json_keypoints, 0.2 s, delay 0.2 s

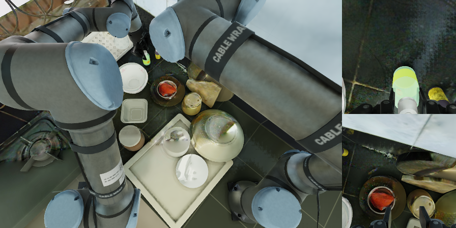R 510 -71 290, 11 -6 -99, -45 -89 1, 42. L 686 123 64, -8 -19 -98, 91 -41 0, 32. Camera 81 1 761, 37 -1 -93, -1 -100 0
{"right": {"points": [496.9, -63.1, 409.1, 524.1, -43.1, 289.9, 496.1, -98.0, 290.3]}, "left": {"points": [696.0, 145.7, 181.2, 710.0, 112.5, 63.8, 662.2, 133.9, 63.7]}}

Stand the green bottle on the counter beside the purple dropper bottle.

{"right": {"points": [496.9, -63.0, 409.3, 524.1, -42.8, 290.1, 496.0, -98.0, 290.4]}, "left": {"points": [695.1, 145.3, 174.4, 717.8, 108.1, 57.0, 652.5, 137.5, 56.9]}}
